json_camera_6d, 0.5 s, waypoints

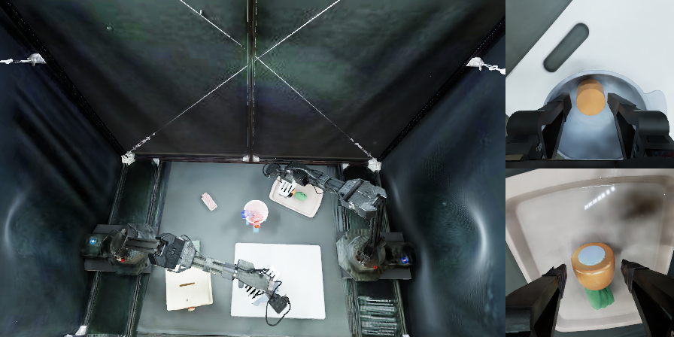R 172 100 1293, 7 46 88, 51 -78 36, 50. L 20 445 1114, -5 40 91, 73 -61 31, 43. Camera 1241, 1 -42 -91
{"right": {"position": [0.172, 0.100, 1.293], "rotation": [-0.855, -0.426, 0.295, 0.513, -0.778, 0.363], "gripper": 0.050}, "left": {"position": [0.020, 0.445, 1.114], "rotation": [-0.683, -0.682, 0.263, 0.729, -0.611, 0.308], "gripper": 0.043}}

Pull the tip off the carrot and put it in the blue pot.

{"right": {"position": [0.160, 0.081, 1.231], "rotation": [-0.867, -0.435, 0.243, 0.497, -0.783, 0.374], "gripper": 0.045}, "left": {"position": [0.017, 0.420, 1.047], "rotation": [-0.679, -0.675, 0.290, 0.734, -0.616, 0.285], "gripper": 0.042}}
